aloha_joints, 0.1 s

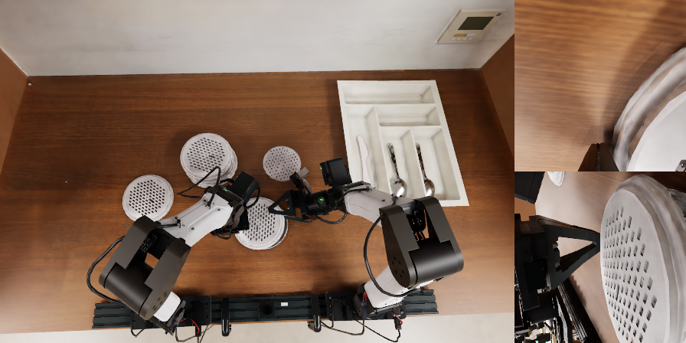R joints 13 102 41 -15 -63 15, 241 -37 75, -10 90 -43, 5 -43 -90, 93. L joints -36 98 50 -41 -1 -41, 218 99 18, -1 0 -100, 11 -99 -1, 0. Camera 35 45 931, 36 -3 -93, -3 -100 2
[-0.625, 1.716, 0.864, -0.713, -0.020, -0.722, 0.00, 0.229, 1.777, 0.708, -0.256, -1.102, 0.258, 0.99]

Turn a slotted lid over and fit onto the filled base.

[-0.622, 1.720, 0.866, -0.712, -0.012, -0.722, 0.00, 0.234, 1.794, 0.708, -0.258, -1.099, 0.267, 1.00]
